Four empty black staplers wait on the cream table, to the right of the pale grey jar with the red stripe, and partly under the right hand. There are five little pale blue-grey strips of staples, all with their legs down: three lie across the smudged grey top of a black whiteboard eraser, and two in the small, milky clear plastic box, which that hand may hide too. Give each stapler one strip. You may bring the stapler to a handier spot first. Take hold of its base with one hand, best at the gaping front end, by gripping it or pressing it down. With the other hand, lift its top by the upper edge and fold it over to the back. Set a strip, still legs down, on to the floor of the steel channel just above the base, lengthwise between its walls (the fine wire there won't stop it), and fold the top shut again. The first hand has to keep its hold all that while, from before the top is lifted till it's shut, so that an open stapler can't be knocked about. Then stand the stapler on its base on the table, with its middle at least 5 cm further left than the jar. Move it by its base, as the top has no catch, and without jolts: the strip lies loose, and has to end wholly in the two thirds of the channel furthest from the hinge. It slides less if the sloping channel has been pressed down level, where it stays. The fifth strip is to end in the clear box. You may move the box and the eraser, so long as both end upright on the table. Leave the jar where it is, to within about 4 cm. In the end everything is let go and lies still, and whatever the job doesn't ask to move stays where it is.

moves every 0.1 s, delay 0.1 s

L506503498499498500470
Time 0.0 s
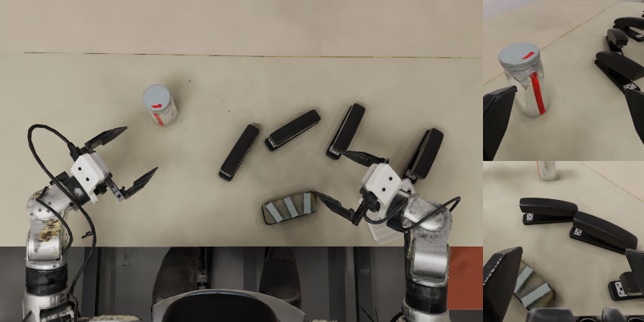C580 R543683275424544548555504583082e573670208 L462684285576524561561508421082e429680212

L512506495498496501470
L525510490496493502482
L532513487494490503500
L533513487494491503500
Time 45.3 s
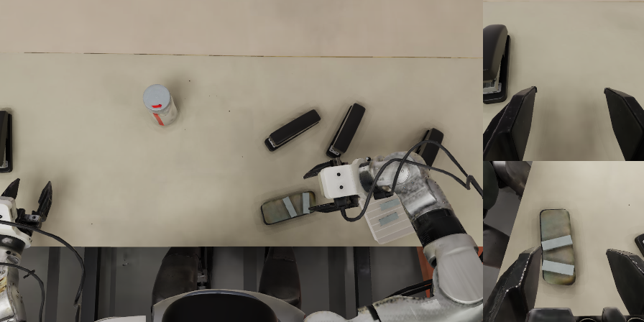C580 R535691267431571486481501598052e574639232 L412698273510543590599499489051e426669191

L526499496500506500500
L527499497500506500500
L531501498500507501500
L539501499500509501500
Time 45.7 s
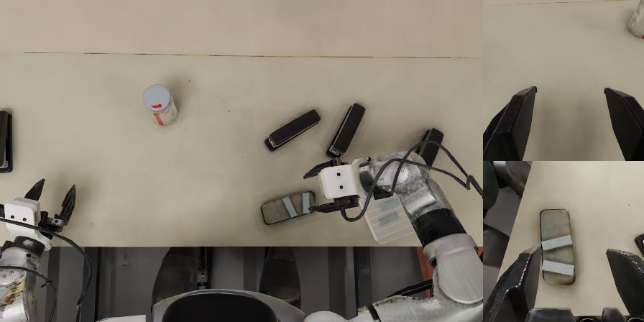C580 R535691267431571486481501598052e574639232 L424698272520542589598498479051e428668188

L526501499500506501500
L526501500499506500500
L531502501499507500500
L540502502499509500500
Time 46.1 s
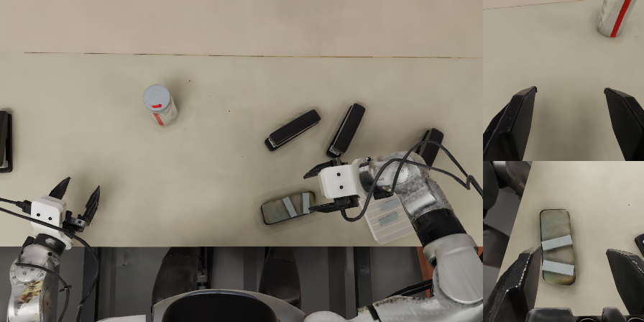C580 R535691267431571486481501598052e574639232 L435698272528542586595499470051e428669188

L527501501499506501500
L528502501499507501500
L532502502499508501500
L540501503500509500500
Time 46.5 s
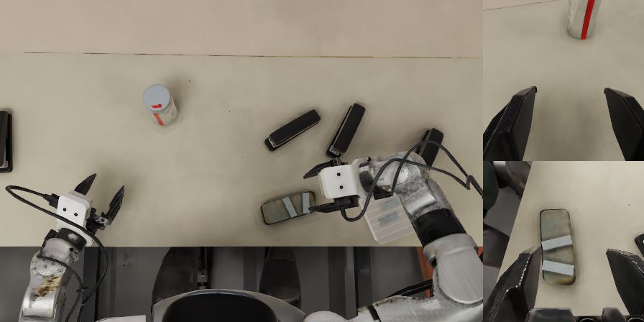C580 R535691267431571486481501598052e574639232 L447698273537542583592499460051e428670190

L527502500499506500500
L528503500499506500500
L533503501499508500500
L541502502499510500500
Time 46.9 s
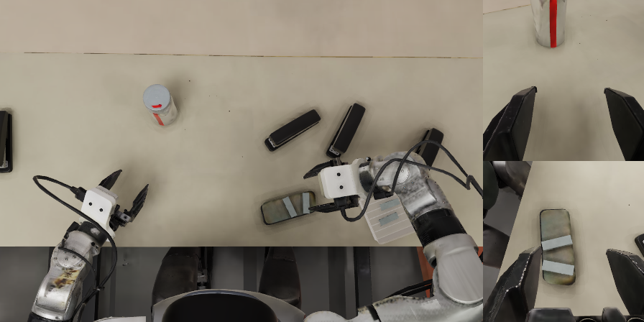C580 R535691267431571486481501598052e574639232 L457698274543542580588499453051e427672193

L528503500498507500500
L529503500498506501500
L533503502499507501500
L542502503499510500500
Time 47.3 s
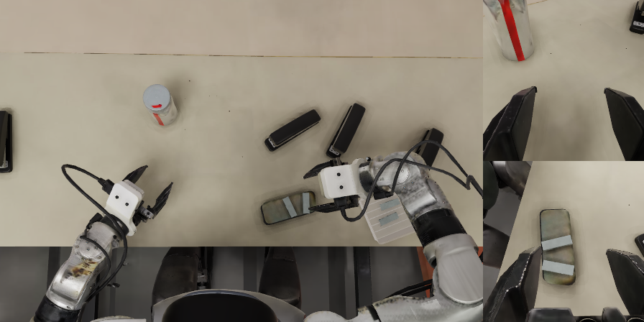C580 R535691267431571486481501598052e574639232 L470697276552542574582499443051e427676200

L528504500498507500500
L528505501498507500500
L533503505499508500500
L540502509499509500500
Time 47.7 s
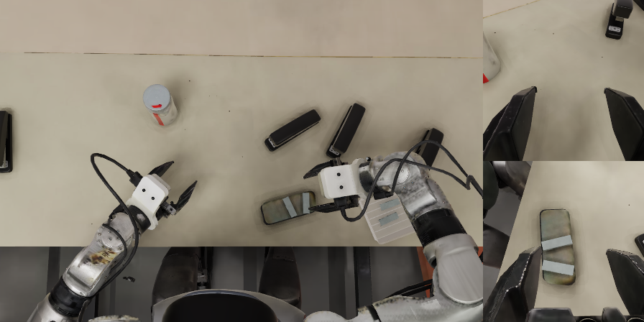C580 R535691267431571486481501598052e574639232 L482697278560542568576499434051e429680209

L526507504498506501500
L526507505497506501500
L530505510498507500500
L538503515499509500500
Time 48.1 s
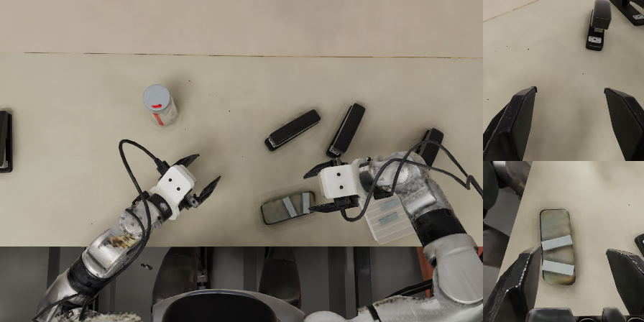C580 R535691267431571486481501598052e574639232 L491697280565543563570499428051e432683217

L526506509498506501500
L524506507498506501500
L524504508499506500500
L526501510500506500500
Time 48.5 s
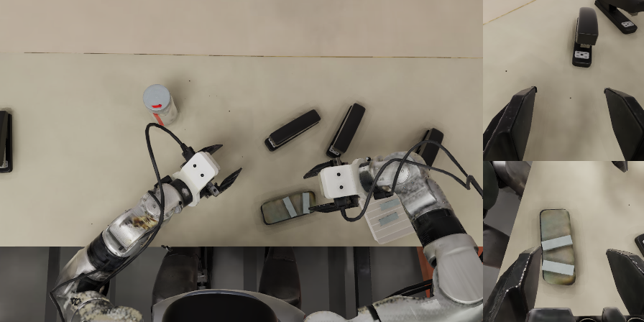C580 R535691267431571486481501598052e574639232 L503698285571543556563499422051e439685228

L521502509500505500500
L518501507500504500500
L514500505
L513498504501503499500
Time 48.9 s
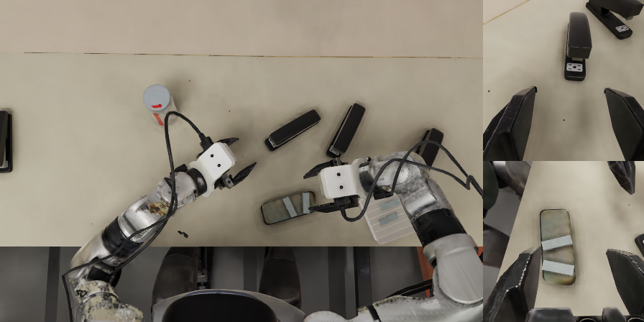C580 R535691267431571486481501598052e574639232 L509699287573544552558499419051e443685234

L512497504
L512496505501503499500
L512496504
L511496504
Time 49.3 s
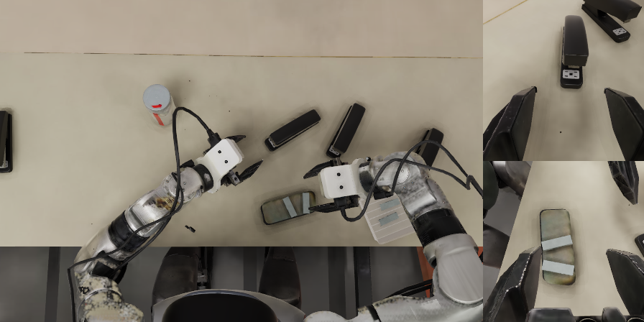C580 R535691267431571486481501598052e574639232 L512699288574544550556498417051e445685236

L511496503501502499500
L508496503
L506496502
L505495501
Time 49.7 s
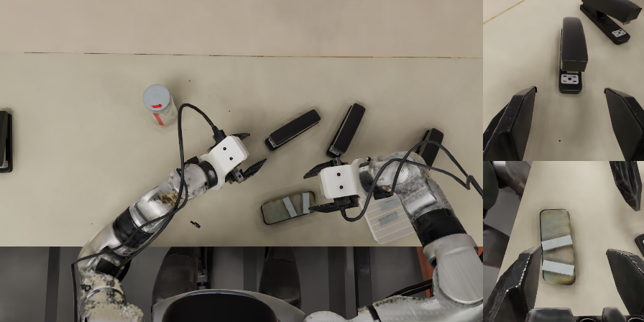C580 R535691267431571486481501598052e574639232 L514700289575545548555498416051e447684238

L505494501
L505494501
L505494501
L504496500
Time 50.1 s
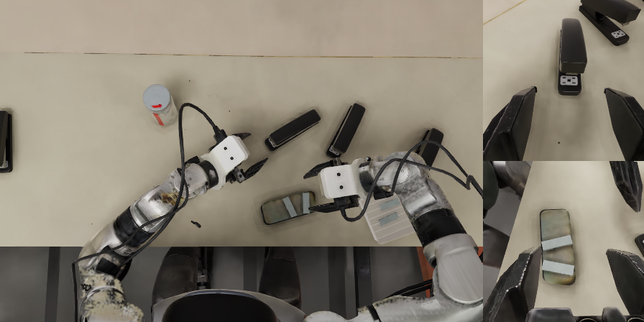C580 R535691267431571486481501598052e574639232 L515699290575545548555498416051e447684238

L502497500
L501498500
hold
hold
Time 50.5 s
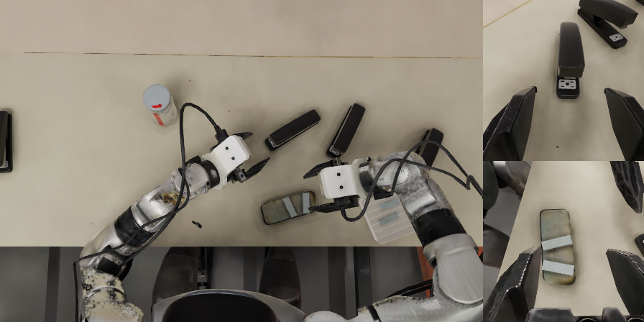C580 R535691267431571486481501598052e574639232 L515699290576544548554498416051e448685238

L504504502500500500490
L506509504500500500490
R500500499 L512520509500500500494
R500499499 L516528511
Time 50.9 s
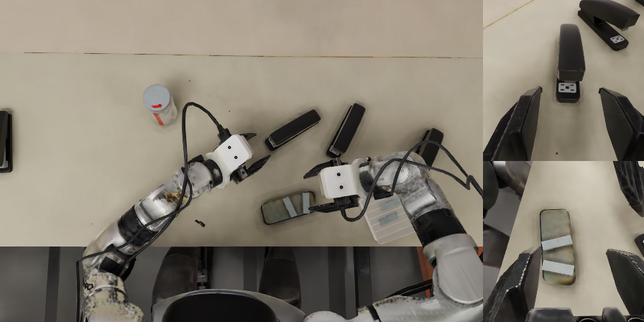C580 R535691267431571486481501598052e574639232 L517700291576543548554499416043e449685239

L517531512
R501500500 L515530512
L511524509
L508519506
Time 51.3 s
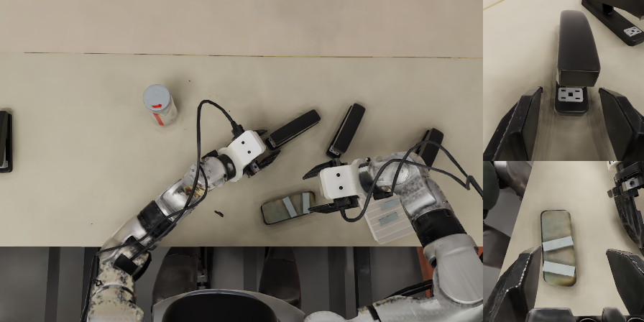C580 R535691267431571486481501598052e574639232 L523709295576543549554498416042e456686240

L503512503
L501506501
L500502499
L502501498
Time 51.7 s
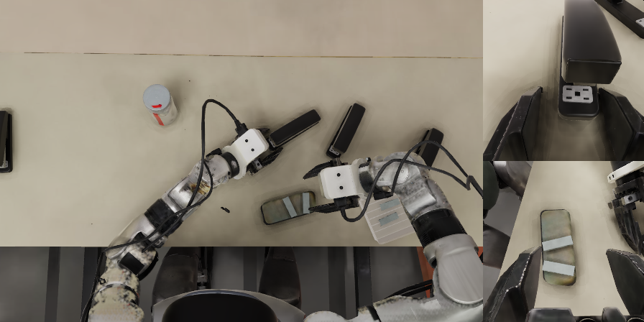C580 R535691267431571486481501598052e574638232 L524713296576544549555499416042e458686240

L501501499500501500460
L501501499500501500460
L501501499500501500472
L500501499500500500472
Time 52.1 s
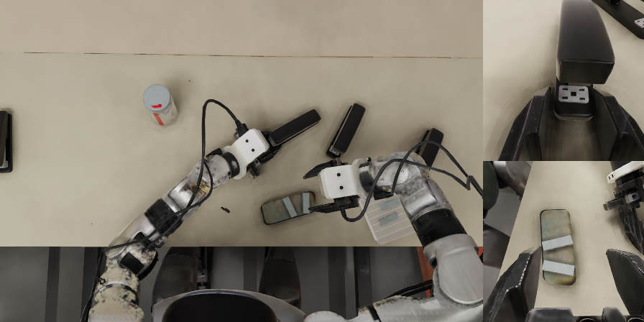C580 R535691267431571486481501598052e574638232 L524712296576543549554499416029e458686240

L500501499500500501472
hold
L499495498
L497488498
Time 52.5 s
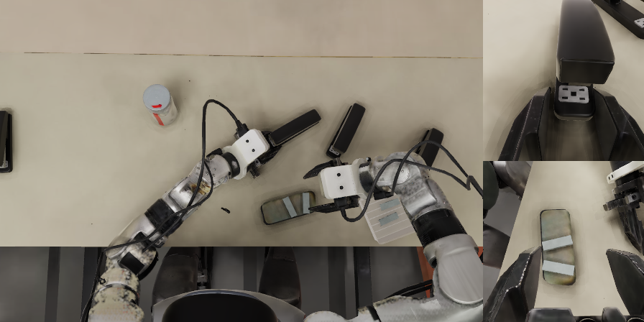C580 R535691267431571486481501598052e574638232 L524712296576543549554499416029e458686240

L485487491500504499490
L474487486500507498490
L480487489500506497490
R495500501500501500494 L482488488500507496490
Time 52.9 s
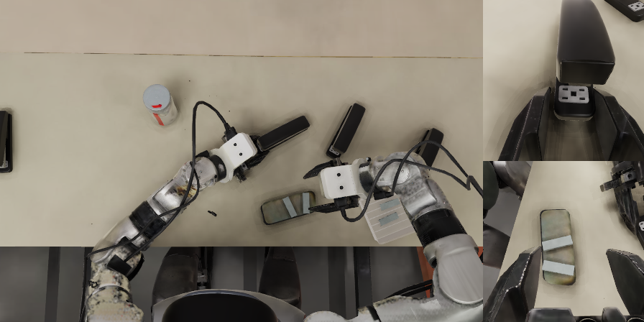C580 R535691267431571486481501598052e574638232 L517712293576547545550501414029e451685239

R489500502500500500494 L477489486500508495490
R486500502 L468490485502508496490
R476500504 L469487484502509496490
R467501505 L469486483502510495490
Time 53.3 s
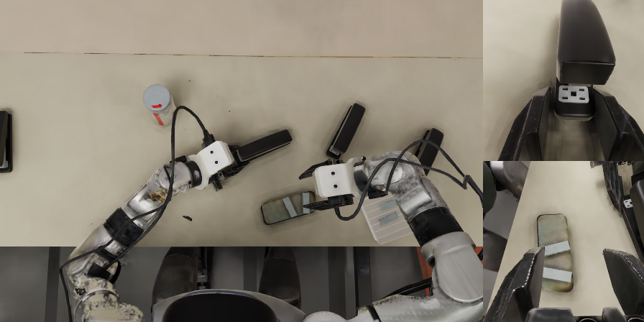C580 R532691268431571487482501598046e573638234 L507712287580548536541499409029e442683235

R462501505 L470486485502509495490
R461500506 L469486485502509495490
R459500507 L468486486503509496490
R458499507 L467487486503508496490
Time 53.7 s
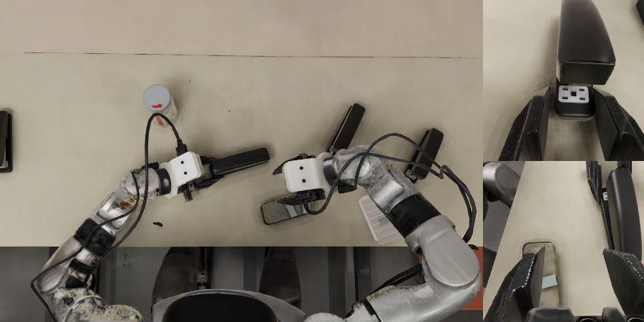C580 R519692270431571486481501598046e570639239 L495711279585547525530497405029e433680229

R458499507 L470490489502507496490
R458498508 L472492492502506496490
R459498508 L474493493502505497490
R463498508e481508517 L481497497502502497490
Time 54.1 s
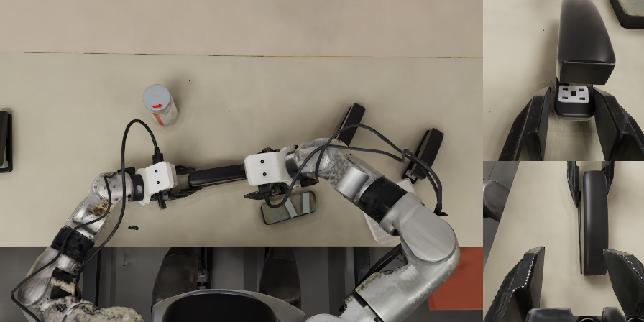C580 R504693272431571485481502598046e564641247 L485710274588545516519497402029e428677225

R469497508e483508514 L490500502
R474496507 L495501505502498498490
R479497506 L495502504
R482496505 L495502503
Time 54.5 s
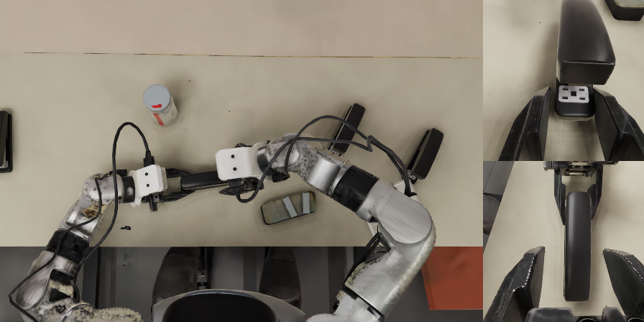C580 R494693274431571485481502598046e558643252 L482711273589543514517497402029e428677224

R485495504 L496501503
R487495504 L496501502
R488495503 L497501502
R488494503 L497501502
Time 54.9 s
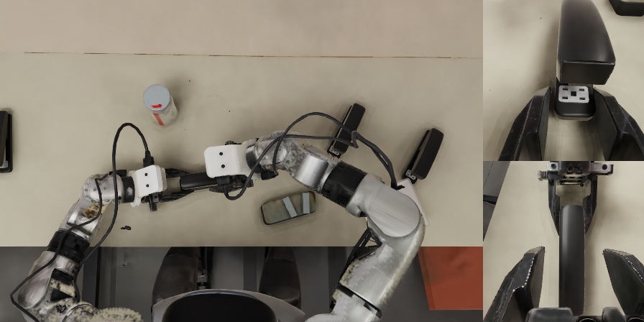C580 R490694275431571486482502598046e555644254 L482712273589543515517498402029e428677224

R488494503 L497501502
R487495502 L497501503
R490495502 L497500503
R493495502 L497499503
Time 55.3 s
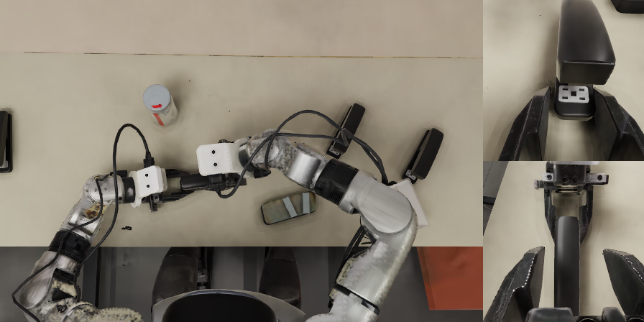C580 R487694275431571486482502598046e553644255 L482713273589543515517498402029e429678224

R495494501 L496499502
R495494500 L496499502
R495494500 L497499502
R496494501 L497499502
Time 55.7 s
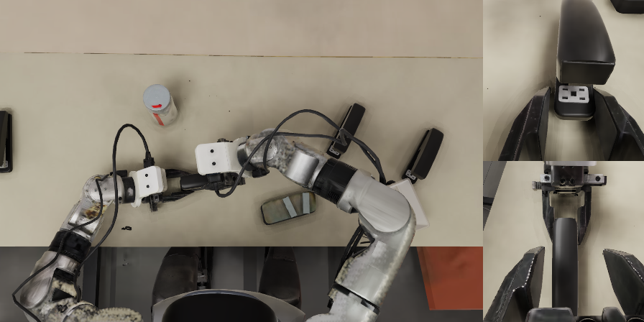C580 R487694276431571487482502598046e552644256 L482713273589543515517498402029e429678224

R497496500 L498499502
R498498499
hold
hold
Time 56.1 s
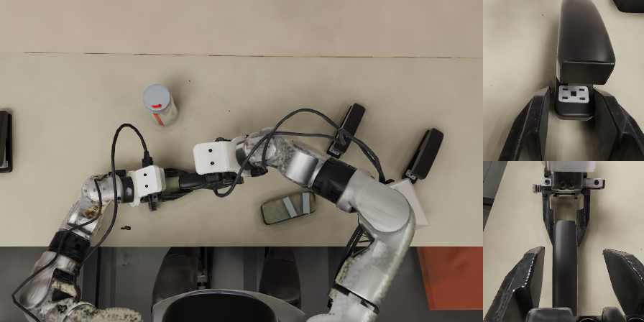C580 R486693276431571487482501598046e552644256 L481713273589543516518498402029e429678224

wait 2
R496504498500500500492
R493508497500500500492
R487517494
R485526492
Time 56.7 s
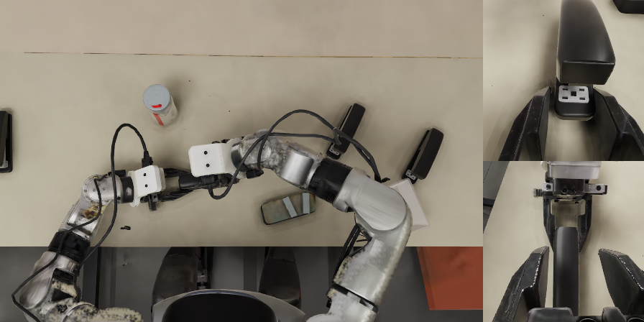C580 R483694275430570487481500598039e550645256 L481712273589543516518498402029e429678224

R487529493
R492527497
R496522499
R499518500
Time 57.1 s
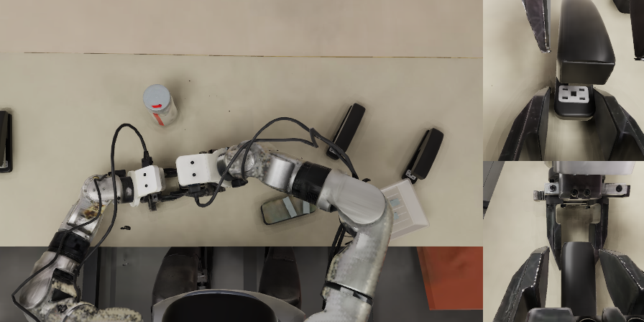C580 R478702272430570486482502598039e546650258 L481712273589543516518498402029e429678224

R501512501
R502507500
R502504499
R502504498
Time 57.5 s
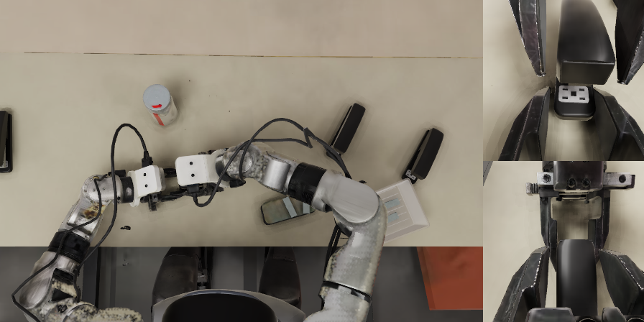C580 R478705273430570487482501598039e545652258 L481712273589543516518498402029e429678224

R502504498500499499483
R502504498500499499483
R501503499500499499491
R501502499
